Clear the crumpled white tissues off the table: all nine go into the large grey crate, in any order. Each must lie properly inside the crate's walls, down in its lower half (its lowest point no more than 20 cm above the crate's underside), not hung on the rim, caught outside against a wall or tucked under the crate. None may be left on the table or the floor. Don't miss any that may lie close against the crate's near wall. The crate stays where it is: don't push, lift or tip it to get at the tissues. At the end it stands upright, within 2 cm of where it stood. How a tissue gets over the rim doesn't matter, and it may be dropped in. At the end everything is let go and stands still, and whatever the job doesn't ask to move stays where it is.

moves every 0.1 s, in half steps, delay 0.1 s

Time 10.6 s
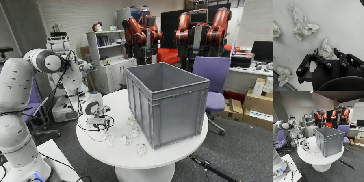C524 R418684466501600500401501512058e387524411

R498498499500500500460
R498498499500500500460
R498498499500500500460
R498498499500500500460
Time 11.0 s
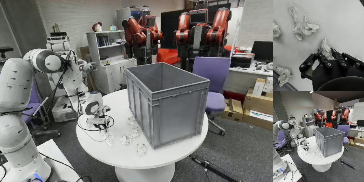C524 R418683466501600500401501512041e387524411

R498498499500500500460
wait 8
R501472498
R503448499
R509408499
R514374494500502500490
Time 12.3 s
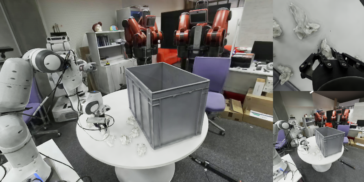C524 R419681467501600501401501512041e386523410

R526348492501506498490
R532336485503508497490
R537336484506508496490
R537340483506508494490
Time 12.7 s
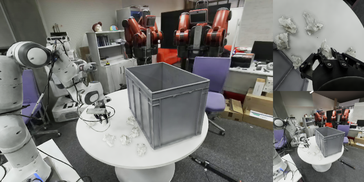C524 R425662469504600501401504515041e378514400

R540348486508508494490
R544352487508508494490
R549356491509508492490
R556356495511508493490
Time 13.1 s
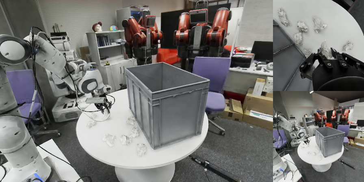C524 R432639468511599505403510521041e368507388

R561356499511510491490
R565356500511512491490
R569356501513512492490
R570358504513514492490
